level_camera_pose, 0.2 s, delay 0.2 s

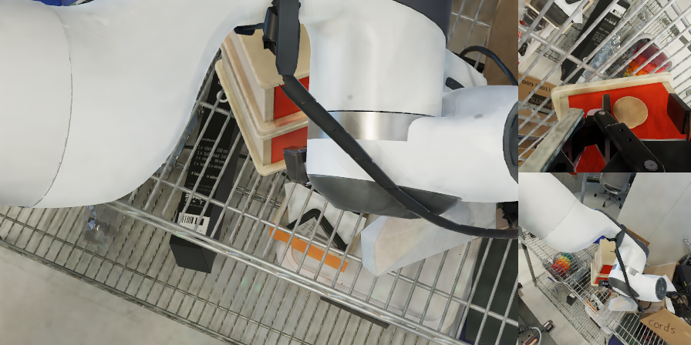R 67 833 346, -36 87 34, -90 -22 -38, 58. Camera 888, 0 93 36, 100 0 0
R517708336464587534410478462058

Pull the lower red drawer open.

R519709338467588534408479466018
